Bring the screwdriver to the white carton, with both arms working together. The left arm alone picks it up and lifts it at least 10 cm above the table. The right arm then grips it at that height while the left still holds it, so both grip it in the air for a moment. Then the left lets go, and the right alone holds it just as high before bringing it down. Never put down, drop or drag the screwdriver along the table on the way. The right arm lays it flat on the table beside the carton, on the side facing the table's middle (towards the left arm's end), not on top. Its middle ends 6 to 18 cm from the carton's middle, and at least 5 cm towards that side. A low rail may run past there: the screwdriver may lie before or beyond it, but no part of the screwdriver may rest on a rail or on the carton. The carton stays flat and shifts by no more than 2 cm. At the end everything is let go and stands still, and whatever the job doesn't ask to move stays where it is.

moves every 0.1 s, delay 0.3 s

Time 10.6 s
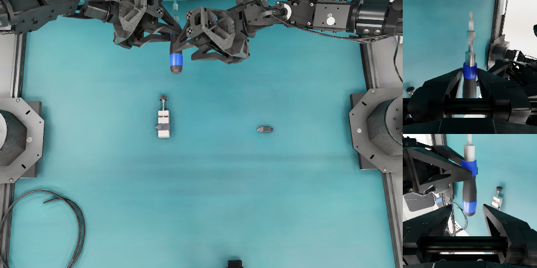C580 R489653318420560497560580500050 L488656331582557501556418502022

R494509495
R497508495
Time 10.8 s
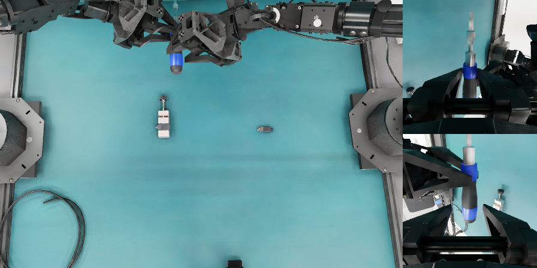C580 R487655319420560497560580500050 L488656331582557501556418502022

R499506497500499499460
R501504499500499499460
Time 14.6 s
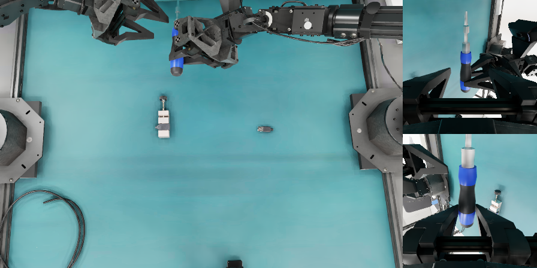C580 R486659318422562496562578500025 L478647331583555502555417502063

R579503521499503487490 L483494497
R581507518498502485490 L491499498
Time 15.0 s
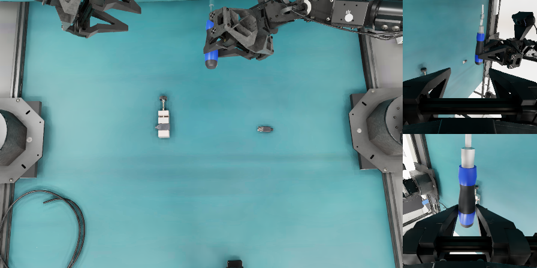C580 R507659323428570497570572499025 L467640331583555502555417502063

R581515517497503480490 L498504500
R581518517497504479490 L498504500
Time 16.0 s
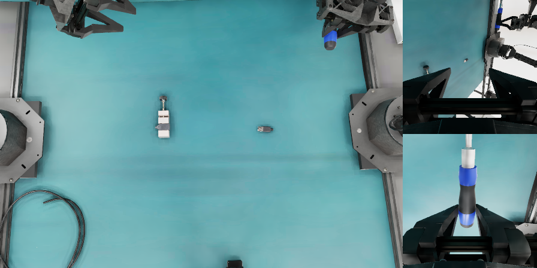C580 R575673338478598497597521490025 L466640331583556502556417502063

R521528501497501492490
R512517499497501496490
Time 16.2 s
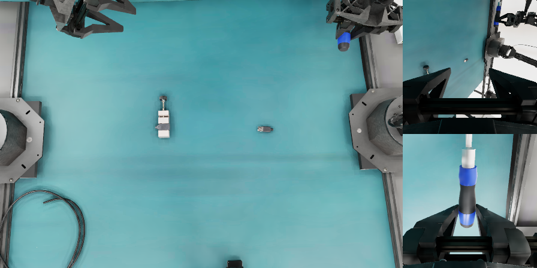C580 R585680340489599496599510487025 L466640331583556502556417502063

R507510498497502497490
R506507497497502498490
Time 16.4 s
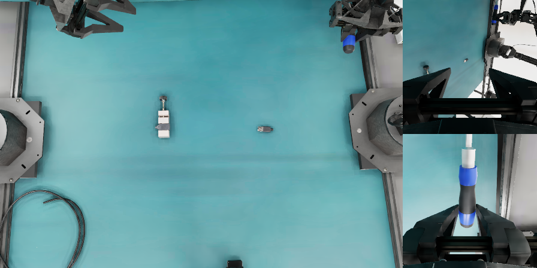C580 R590685341495600495599504488025 L466640331583556502556417502063

R504506497497502498490
R505506496497502499490
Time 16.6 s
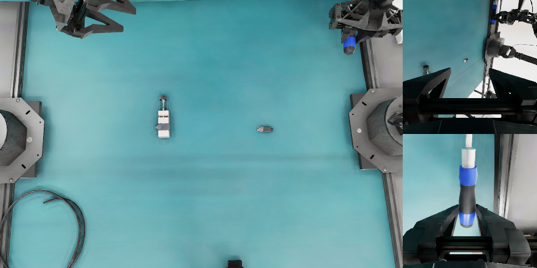C580 R591687341497600495599503488025 L466640331583556502556417502063

R504506496498502499490
R503504497
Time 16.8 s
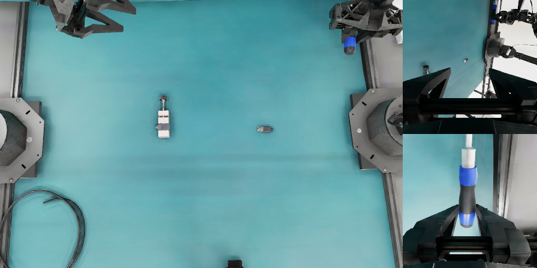C580 R591687341497600495599502488025 L466640331583556502556417502063

R501502499
hold
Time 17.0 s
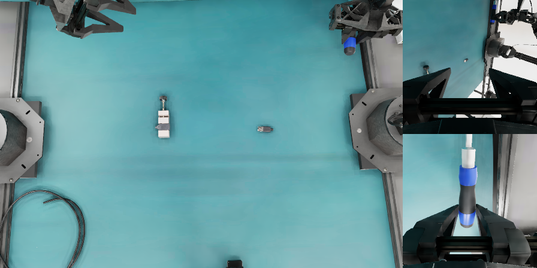C580 R591687341497600494599502488025 L466640331583556502556417502063

hold
hold
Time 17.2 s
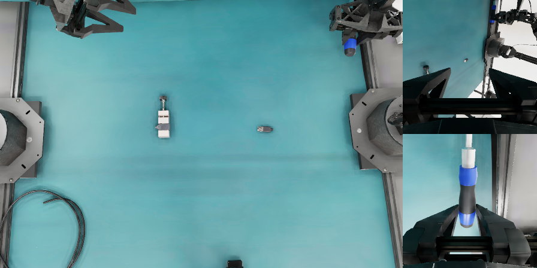C580 R592688340498600493599501487025 L466640331583556502556417502063

hold
R501503500
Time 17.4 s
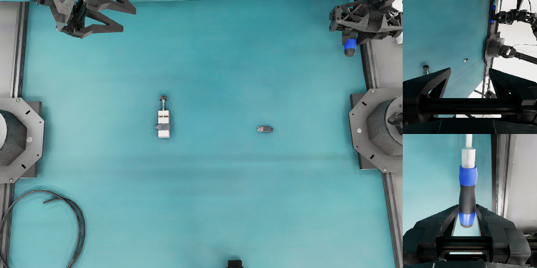C580 R592688340498600493599501486025 L466640331583556502556417502063

R503505500
R503506501
R503507501
R502508501499499500490
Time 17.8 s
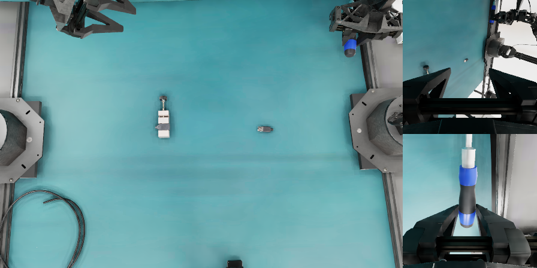C580 R592689340498600493599501486025 L466640331583556502556417502063

R502507501
R501507500
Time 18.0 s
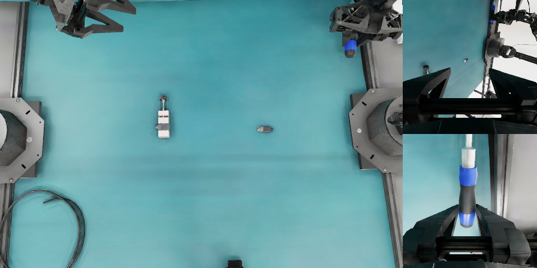C580 R593690340498600493599501485025 L466640331583556502556417502063

R500508500
R500508499
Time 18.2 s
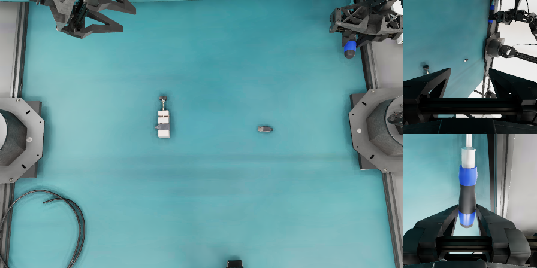C580 R593691341498600492599501485025 L466640331583556502556417502063

R500507499
R500507499
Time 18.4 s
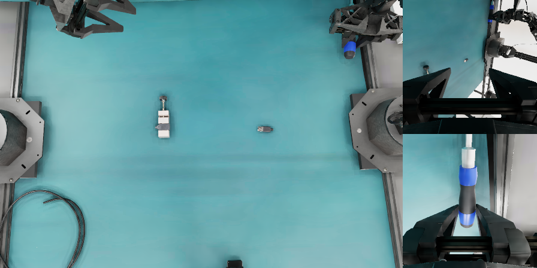C580 R594693341498600492599501485025 L466640331583556502556417502063

R500507499
R500507500
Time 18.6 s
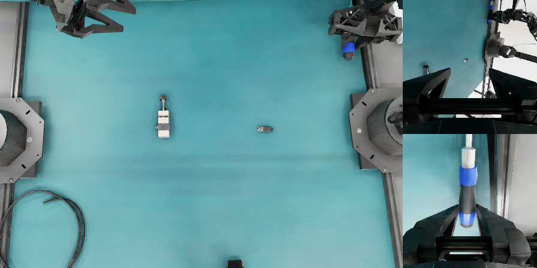C580 R594694341498600492599501485025 L466640331583556502556417502063

R499507500
R499507500
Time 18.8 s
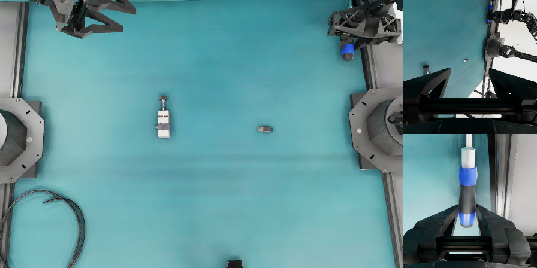C580 R594695340498600492599501485025 L466640331583556502556417502063

R500507499
R500500500500500500490
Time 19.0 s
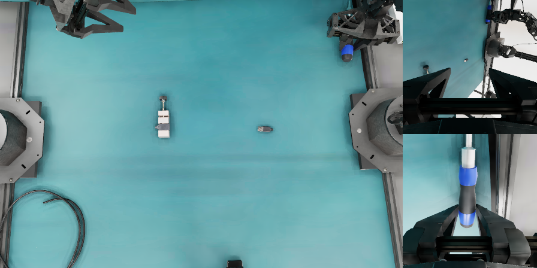C580 R594696340498600492599501485025 L466640331583556502556417502063

R500500500
R500500499
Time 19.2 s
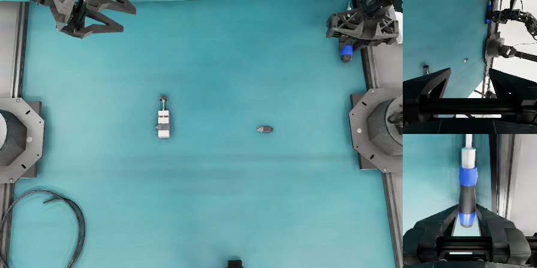C580 R594697340498600492599501485025 L466640331583556502556417502063

R500499499
R500498499
R500497499
R500497500
R500497500500500500523
R499497501501500500523
R499495501501500500519
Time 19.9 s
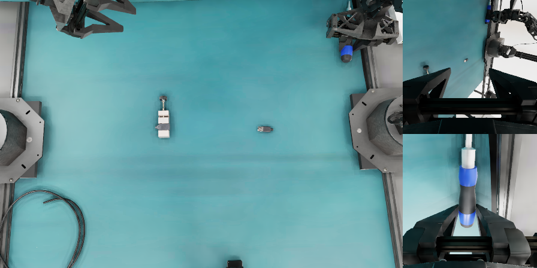C580 R594697340498600492599500485025 L466640331583556502556417502063

R499493502
R499483502
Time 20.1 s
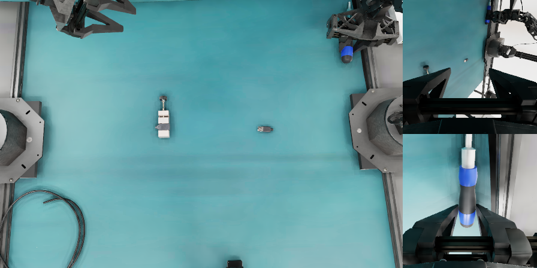C580 R594697340499600491599500485035 L466640331583556502556417502063

R499474503
R499463503
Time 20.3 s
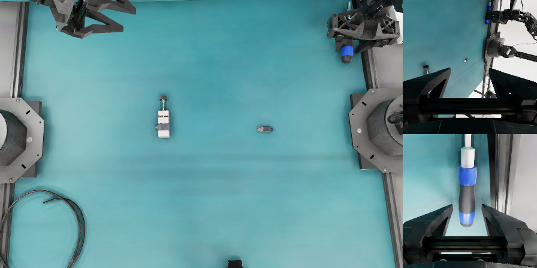C580 R594697340499600491599500485046 L466640331583556502556417502063

R498456504
R498457504
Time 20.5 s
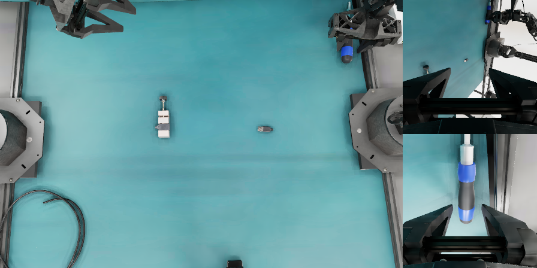C580 R594694339499600491599500485046 L466640331583556502556417502063

R498460504
R498470504
